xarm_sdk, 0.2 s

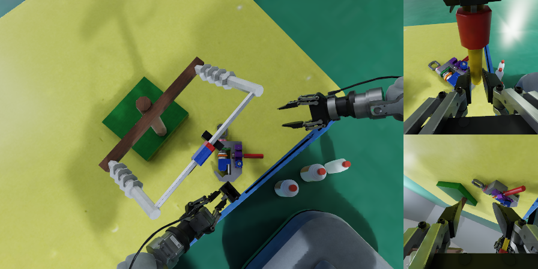R 467 -221 133, 53 63 -57, -85 34 -41, 49. L 422 47 132, 0 -87 -50, -100 0 0, 16. Camera 463 91 957, 14 -13 -98, -67 -74 0
right.set_servo_cartesian([466.7, -220.7, 132.8, -144.5, 45.3, -85.0])
right.set_gripper_position(418)
left.set_servo_cartesian([421.7, 47.0, 132.0, 179.8, -59.9, -89.7])
left.set_gripper_position(135)

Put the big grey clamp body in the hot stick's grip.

right.set_servo_cartesian([467.1, -218.2, 134.5, -144.2, 45.2, -84.3])
right.set_gripper_position(436)
left.set_gripper_position(0)
